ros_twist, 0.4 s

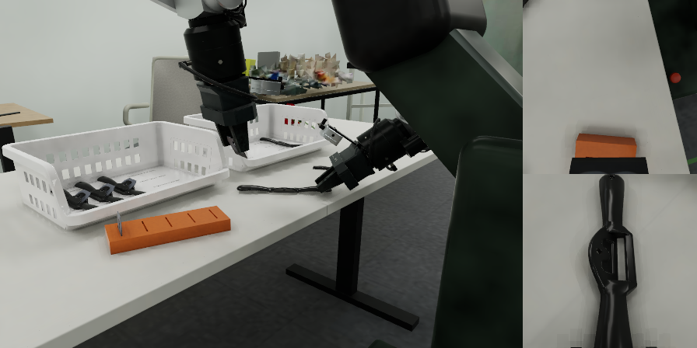R 98 -66 18, 61 53 -59, 66 -75 0, 25. L 125 172 152, -5 -20 -98, -97 25 0, 43. Camera -387 640 307, 66 -69 -30, -73 -69 0

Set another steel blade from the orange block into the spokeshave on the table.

right_twist: {linear: {x: 0.000, y: 0.000, z: 0.000}, angular: {x: 0.00, y: 0.00, z: 0.00}}
right_gripper: {position: 0.000}
left_twist: {linear: {x: -0.005, y: -0.014, z: 0.007}, angular: {x: -0.04, y: 0.01, z: 0.02}}
left_gripper: {position: 0.000}
